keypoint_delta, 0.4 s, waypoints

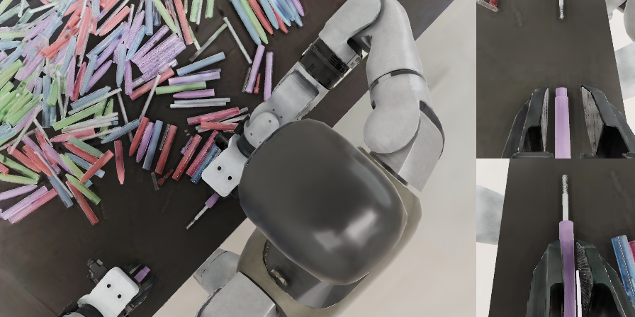R -31 1045 115, -49 70 -53, -74 0 68, 10. L -140 1035 -6, 53 64 55, 73 -1 -68, 25. Camera 1057, 0 99 16, 100 0 0

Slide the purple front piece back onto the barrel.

R500500500495500504505500495 L484498487501502498494502504
